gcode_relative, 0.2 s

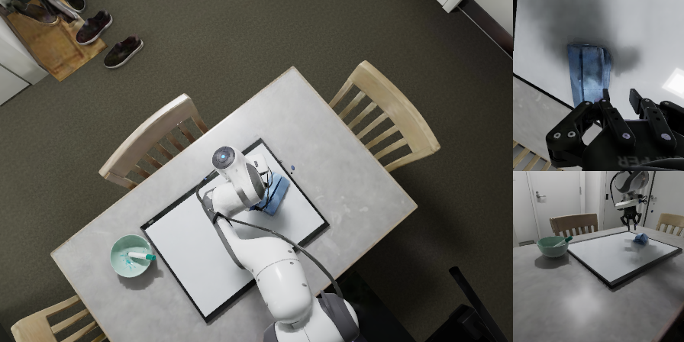R 676 -189 86, -25 -12 -96, 89 37 -28, 37. Camera 560 -93 1292, 13 -11 -99, -64 -77 0

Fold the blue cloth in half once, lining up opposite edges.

G91 G1 X-2.7 Y-1.5 Z20.9 A1.7 B-3.4 C0.0 S43.9
